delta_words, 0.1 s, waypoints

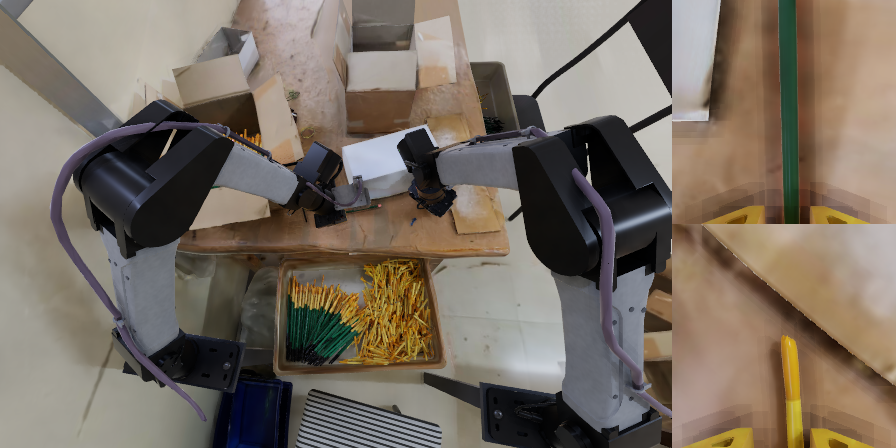R 195 640 347, 28 92 26, 68 0 -73, 18. L -34 639 325, 39 90 21, 16 16 -97, 14. Camera 653, -7 91 41, 100 8 0

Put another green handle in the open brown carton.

R right 2 down 8 near 12 tipnear 2 close 11 L left 5 down 8 near 3 tipleft 1 close 14
